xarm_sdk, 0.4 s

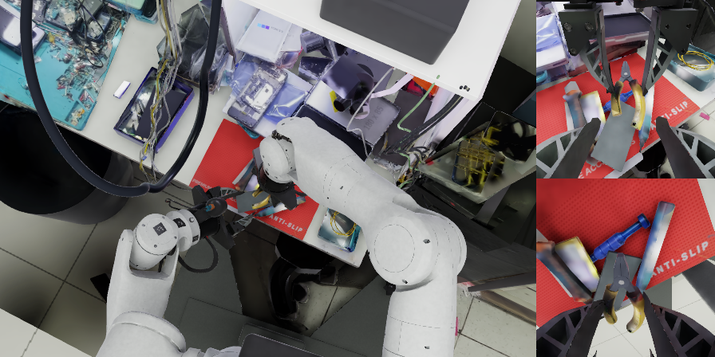R 375 126 82, -17 14 -98, -64 -77 0, 38. L 335 164 97, 61 -50 -62, -64 -77 0, 56. Camera 129 41 1261, 23 8 -97, 31 -95 0
right.set_servo_cartesian([375.3, 126.2, 81.5, 179.9, 12.6, -40.1])
right.set_gripper_position(396)
left.set_servo_cartesian([334.8, 164.1, 96.9, -180.0, -51.9, -39.6])
left.set_gripper_position(582)

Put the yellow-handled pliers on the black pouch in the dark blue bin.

right.set_servo_cartesian([375.3, 126.2, 82.4, 179.9, 12.6, -40.1])
right.set_gripper_position(0)
left.set_servo_cartesian([335.6, 161.1, 98.4, -179.9, -52.0, -39.7])
left.set_gripper_position(588)
